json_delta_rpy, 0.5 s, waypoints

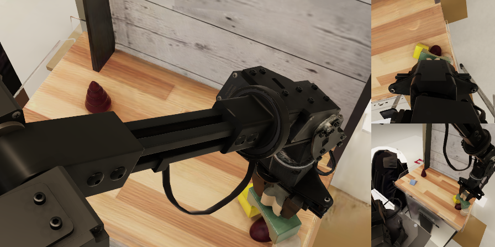R 260 -128 85, 0 0 -100, -30 -95 0, 24. Camera 11 -144 601, 47 23 -85, 44 -90 0

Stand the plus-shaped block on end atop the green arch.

{"arm": {"position": {"x": -2.3, "y": -3.0, "z": -1.9}, "rotation": {"roll": 0.2, "pitch": 0.2, "yaw": -0.5}, "grip": 0.00}}
